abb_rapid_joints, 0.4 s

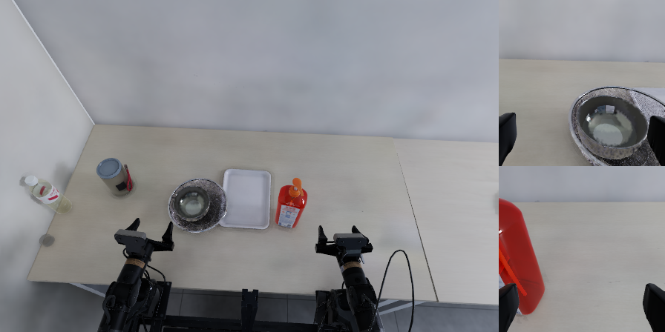R joints 15 15 -2 -9 11 11, 198 -284 183, 93 7 -36, 6 -100 -3, 100. L joints -3 0 0 2 16 -3, 180 283 200, 97 -9 -23, -8 -100 3, 100. Camera -142 -16 1055, 54 2 -84, 5 -100 1
T_ROB_R: MoveAbsJ [15.1,15.0,-1.9,-9.0,10.9,11.3], vmax, fine, tool0;
T_ROB_R: g_MoveTo 100.0;
T_ROB_L: MoveAbsJ [-3.2,0.0,0.1,2.1,16.1,-3.1], vmax, fine, tool0;
T_ROB_L: g_MoveTo 100.0;

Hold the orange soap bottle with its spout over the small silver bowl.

T_ROB_R: MoveAbsJ [3.3,49.5,-5.3,-38.0,-20.2,27.7], vmax, fine, tool0;
